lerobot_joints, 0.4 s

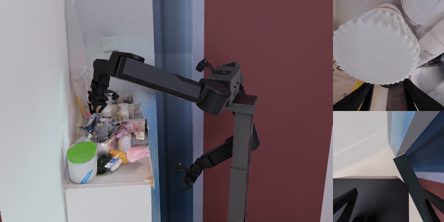R joints 19 1 12 -76 -4 -11 28, 331 -160 -462, 47 0 -89, 0 -100 0, 99. L joints 114 -27 -117 69 17 -81 -6, 656 244 87, 19 17 -97, -79 61 -5, 44. Torso joints 18. Base. Camera -230 1730 716, 32 -88 -34, -94 -34 0
{"right_j1.pos": 19.3, "right_j2.pos": 1.5, "right_j3.pos": 11.5, "right_j4.pos": -75.8, "right_j5.pos": -4.3, "right_j6.pos": -10.6, "right_j7.pos": 28.2, "right_grip.pos": 99, "left_j1.pos": 114.0, "left_j2.pos": -26.8, "left_j3.pos": -117.1, "left_j4.pos": 69.5, "left_j5.pos": 17.3, "left_j6.pos": -81.0, "left_j7.pos": -6.3, "left_grip.pos": 44, "t1.pos": 17.6, "forward.pos": 0.0, "left.pos": 0.0, "turn_left.pos": 0.0}

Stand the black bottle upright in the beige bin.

{"right_j1.pos": 19.3, "right_j2.pos": 1.5, "right_j3.pos": 11.5, "right_j4.pos": -75.8, "right_j5.pos": -4.3, "right_j6.pos": -10.6, "right_j7.pos": 28.2, "right_grip.pos": 99, "left_j1.pos": 113.9, "left_j2.pos": -26.4, "left_j3.pos": -119.3, "left_j4.pos": 69.3, "left_j5.pos": 17.9, "left_j6.pos": -79.7, "left_j7.pos": -5.8, "left_grip.pos": 45, "t1.pos": 17.6, "forward.pos": 0.0, "left.pos": 0.0, "turn_left.pos": 0.0}
